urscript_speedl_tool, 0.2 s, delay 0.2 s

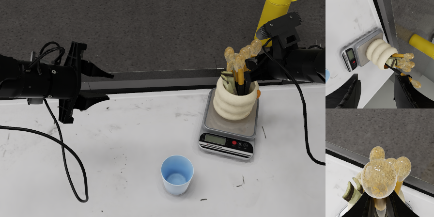R 201 491 484, -37 62 69, 88 -1 48, 13. L -117 456 386, 65 62 44, 23 -71 66, 36. Camera 717, 0 81 59, 100 0 0

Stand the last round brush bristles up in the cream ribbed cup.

speedl(in_tool([-0.035, 0.004, 0.026, 0.01, -0.02, 0.00]), a=5) # right
rq_move(231) # right
speedl(in_tool([0.000, 0.000, 0.000, 0.00, 0.00, 0.00]), a=5) # left
rq_move(159) # left
